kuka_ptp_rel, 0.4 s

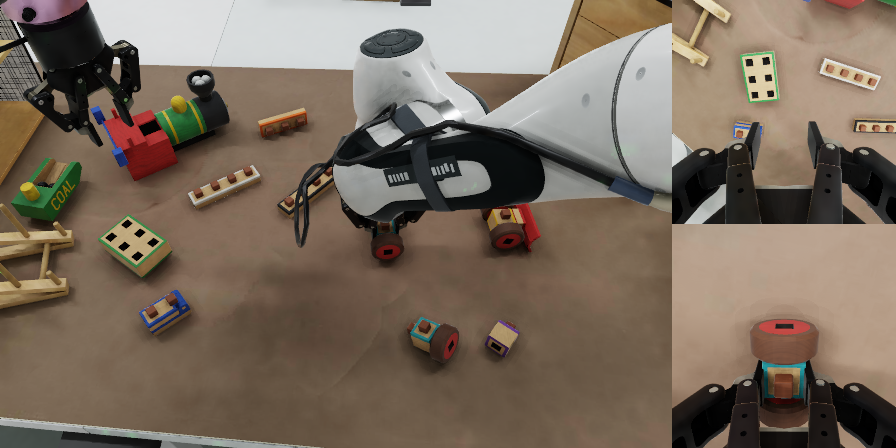R joints 33 22 3 -109 -4 129 31, 498 -8 31, 0 0 -100, 18 -98 0, 32. L joints 5 -14 -10 -121 -3 107 -55, 480 356 251, 0 0 -100, 80 -60 0, 45. Camera -7 -2 703, 61 9 -79, 9 -100 -4

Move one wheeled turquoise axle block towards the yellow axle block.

R: PTP_REL {A1 -0.01, A2 -0.01, A3 0.00, A4 -0.11, A5 0.02, A6 0.18, A7 -0.03}
R: GRIP(4.6)
L: GRIP(44.9)
